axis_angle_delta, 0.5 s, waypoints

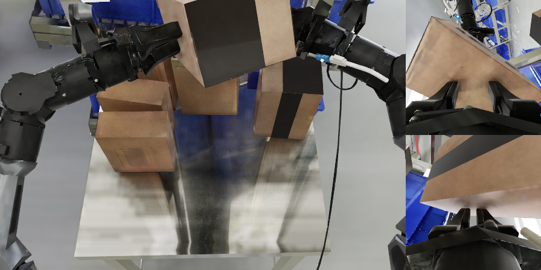R 421 -96 469, 50 86 14, -35 5 94, 9. L 361 56 479, 45 -89 2, 36 16 -92, 46. Camera -33 -7 881, 50 4 -87, 1 -100 -3

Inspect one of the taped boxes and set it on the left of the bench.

right position: -0.7 0.7 -0.4; rotation: -0.46 -0.02 0.89 2.2; gripper: 1.0
left position: -0.6 -0.5 -0.5; rotation: 0.46 -0.89 0.00 61.1; gripper: 4.5
